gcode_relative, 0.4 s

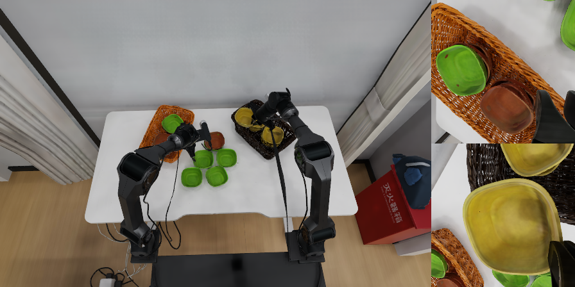R 468 -130 204, 21 28 -94, -67 -66 -34, 3. L 390 160 167, 38 14 -91, -86 -29 -41, 19. Camera -188 31 1152, 50 1 -87, 0 -100 -1

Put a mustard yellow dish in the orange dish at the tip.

T1 G91 G1 X-16.1 Y80.5 Z-51.4 A0.4 B-2.1 C17.9 S0.0
T2 G91 G1 X-6.4 Y60.6 Z-23.8 A-0.5 B0.5 C4.9 S24.3
